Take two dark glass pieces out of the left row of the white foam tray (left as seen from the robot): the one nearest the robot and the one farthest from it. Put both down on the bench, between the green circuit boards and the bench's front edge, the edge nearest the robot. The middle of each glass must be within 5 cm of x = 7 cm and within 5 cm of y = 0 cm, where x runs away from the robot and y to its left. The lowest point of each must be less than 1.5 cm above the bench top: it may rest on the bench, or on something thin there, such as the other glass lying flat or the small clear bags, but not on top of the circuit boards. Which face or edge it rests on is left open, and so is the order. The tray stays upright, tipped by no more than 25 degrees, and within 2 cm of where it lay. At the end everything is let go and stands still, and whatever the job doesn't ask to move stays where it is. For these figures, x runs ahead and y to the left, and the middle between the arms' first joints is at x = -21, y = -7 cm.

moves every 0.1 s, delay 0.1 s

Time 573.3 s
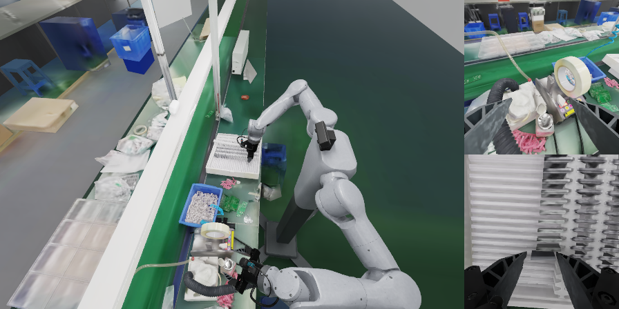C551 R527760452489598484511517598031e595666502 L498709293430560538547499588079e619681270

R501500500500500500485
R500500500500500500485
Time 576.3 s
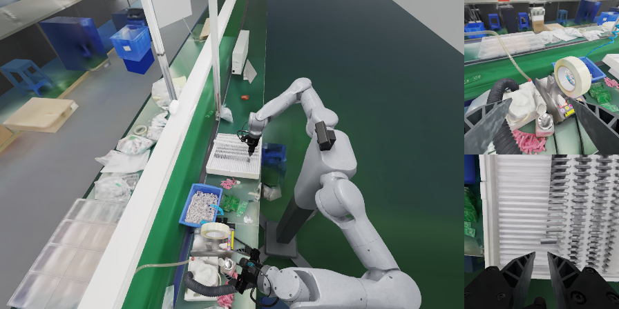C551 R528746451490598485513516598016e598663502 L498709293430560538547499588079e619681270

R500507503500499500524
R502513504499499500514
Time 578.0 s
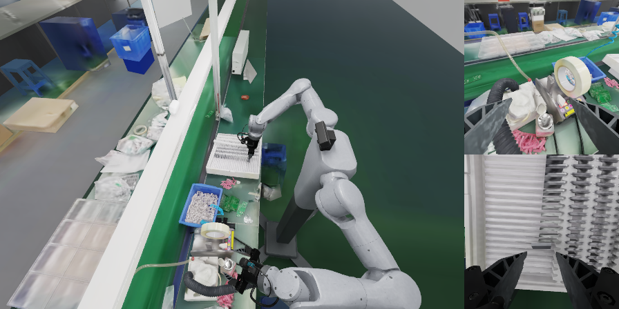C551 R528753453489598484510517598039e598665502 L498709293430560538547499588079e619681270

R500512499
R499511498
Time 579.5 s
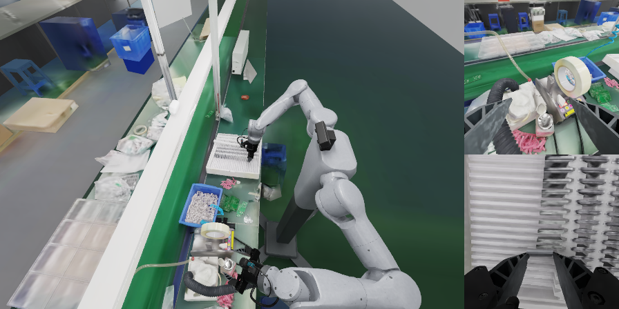C551 R527760452489598483509518598031e595666502 L498709293430560538547499588079e619681270

R500500500500500500485
R500500500500500500485
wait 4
R500498501
R500497501
R500494501
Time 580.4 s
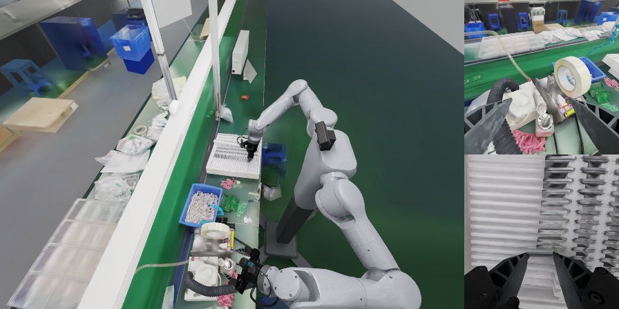C551 R527760452489598483509518598031e595666502 L498709293430560538547499588079e619681270

R499491502
R498485503
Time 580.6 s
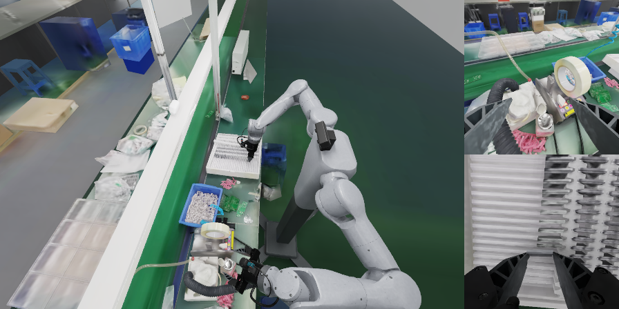C551 R528759452490598483509518598031e596666502 L498709293430560538547499588079e619681270

R498481504
R498471502
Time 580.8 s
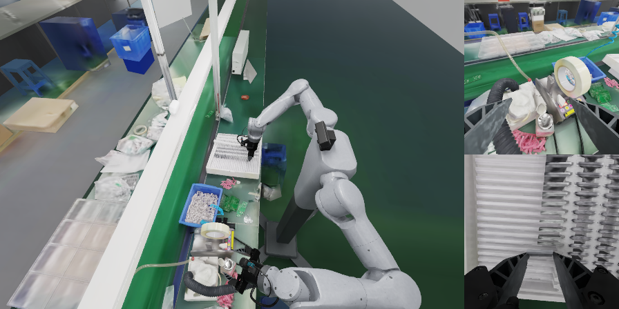C551 R528756453490598483509518598031e597665502 L498709293430560538547499588079e619681270

R498463501502501501490
R496467480503501502490
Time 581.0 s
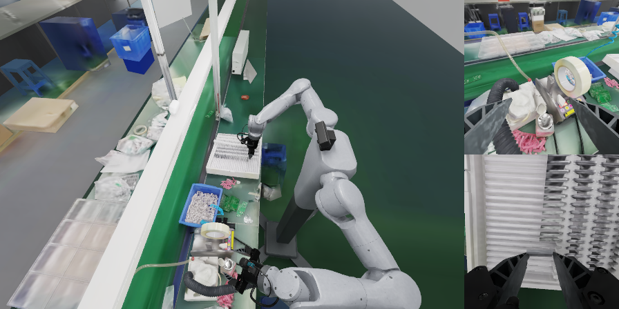C551 R528751453491598484510517598031e598664502 L498709293430560538547499588079e619681270

R497474459503500502490
R500485445502498500490
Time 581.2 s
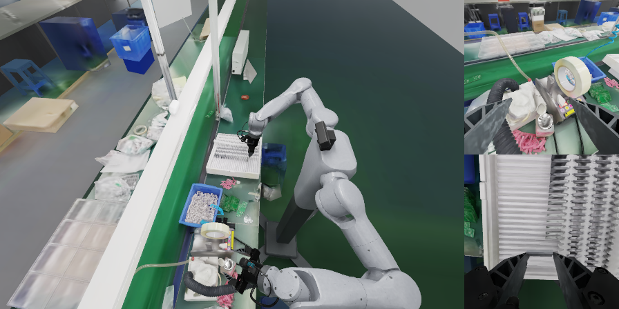C551 R528745448490599486512515598031e596663502 L498709293430560538547499588079e619681270

R499491442502497500490
R500495441503497500490
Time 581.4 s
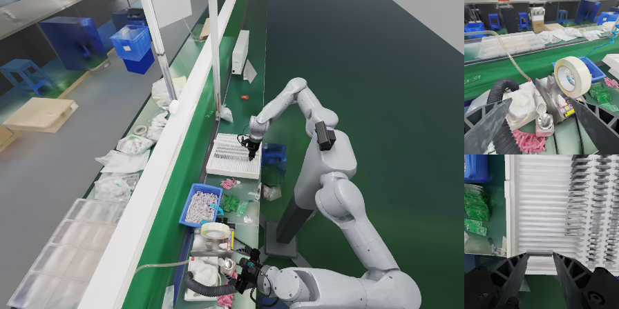C551 R528743438490599488513513598031e588662501 L498709293430560538547499588079e619681270

R501495441503497501490
R502500441503497500490
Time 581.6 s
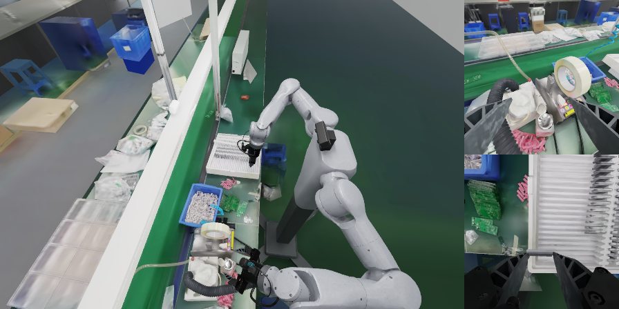C551 R527741424490599490513511599031e575662496 L498709293430560538547499588079e619681270

R502504441502498500490
R502512441502498500490
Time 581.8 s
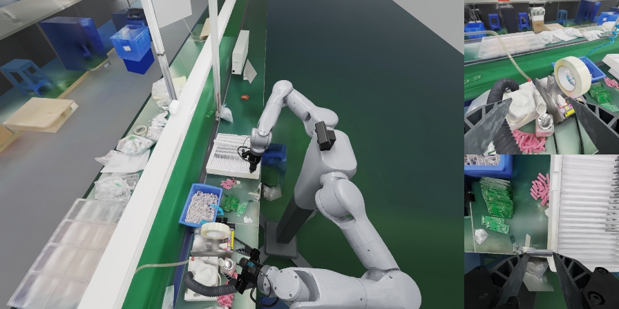C551 R527742416489599492513510599031e566662491 L498709293430560538547499588079e619681270

R502517443503497499490
R502521444503497499490
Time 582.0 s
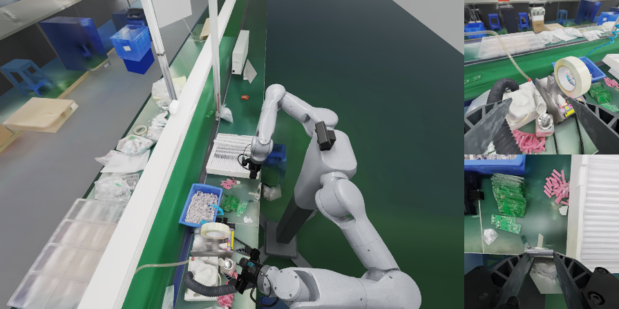C551 R527744405489599493513508599031e556663483 L498709293430560538547499588079e619681270

R502522444503498499490
R503523445503498499490
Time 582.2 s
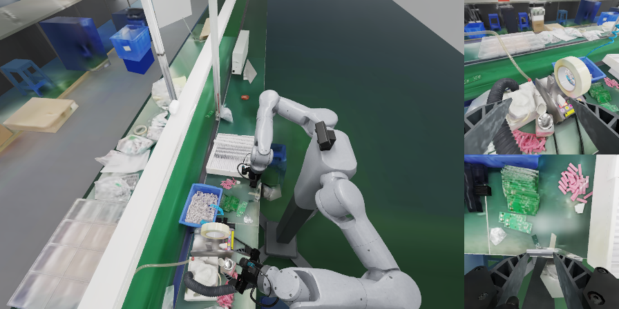C551 R527749392490599496512505599031e546667470 L498709293430560538547499588079e619681270

R503525445
R503535455502499499490
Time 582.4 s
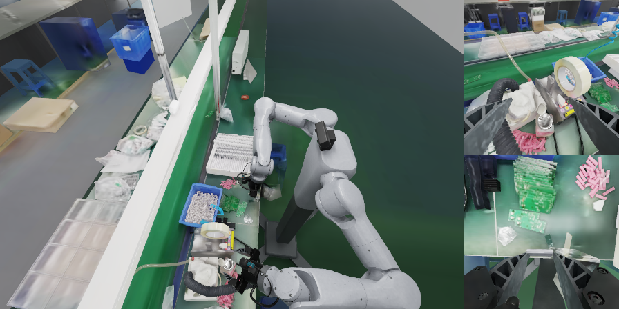C551 R527753384490599497512504599031e541669462 L498709293430560538547499588079e619681270

R504544465503499499490
R505545481
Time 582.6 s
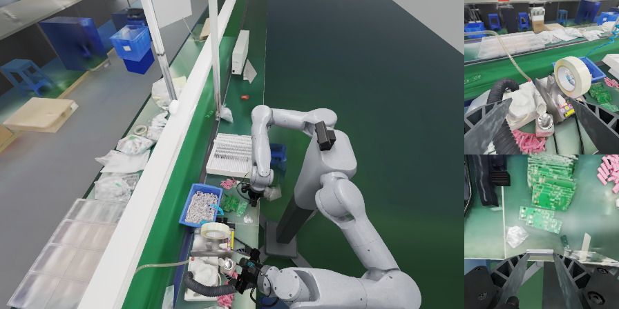C551 R526762375490599500512502599031e538675451 L498709293430560538547499588079e619681270

R504541491
R503531499
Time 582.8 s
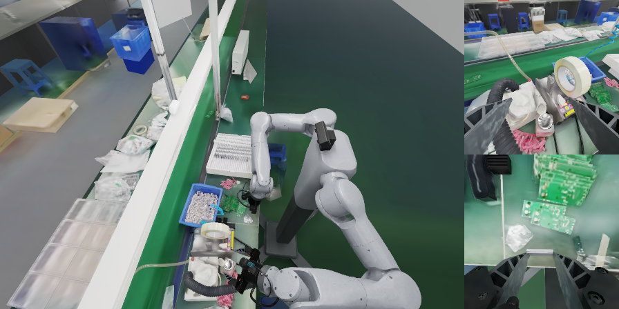C551 R527768373490600500511501599031e538679447 L498709293430560538547499588079e619681270

R503522500
R502514500
